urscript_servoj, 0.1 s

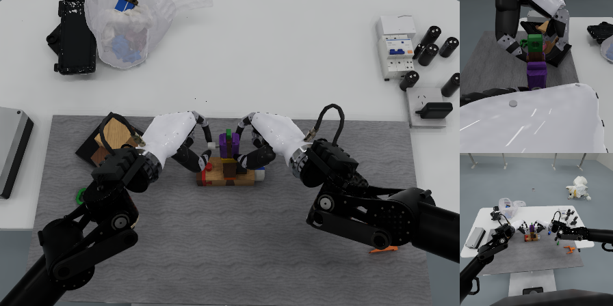R joints 79 -24 -9 84 -41 -16 -25, 465 1 186, -2 87 -50, 100 2 0, 21, tips -56 115 184, -63 163 203, -63 120 151, -83 124 141, -103 129 132. L joints -33 7 -56 -91 101 -22 42, 464 47 197, 3 -76 -65, 100 1 4, 12, tips 37 119 187, 39 169 197, 43 127 147, 64 131 139, 85 135 132. Camera 150 3 977, 36 1 -93, 2 -100 0
servoj([1.3756, -0.4188, -0.1636, 1.4665, -0.7189, -0.2771, -0.4315]) # right
rq_move(196) # right
set_thumb([-0.056, 0.115, 0.184]) # right
set_index([-0.063, 0.163, 0.203]) # right
set_middle([-0.063, 0.120, 0.151]) # right
set_ring([-0.083, 0.124, 0.141]) # right
set_little([-0.103, 0.129, 0.132]) # right
servoj([-0.5674, 0.1217, -0.9719, -1.5808, 1.7600, -0.3775, 0.7279]) # left
rq_move(221) # left
set_thumb([0.037, 0.119, 0.187]) # left
set_index([0.039, 0.169, 0.197]) # left
set_middle([0.043, 0.127, 0.147]) # left
set_ring([0.064, 0.131, 0.139]) # left
set_little([0.085, 0.135, 0.132]) # left

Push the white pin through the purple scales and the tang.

servoj([1.4003, -0.4101, -0.1924, 1.4681, -0.6908, -0.2884, -0.4094]) # right
rq_move(255) # right
servoj([-0.5478, 0.1301, -0.9588, -1.5966, 1.7891, -0.3491, 0.6859]) # left
rq_move(255) # left
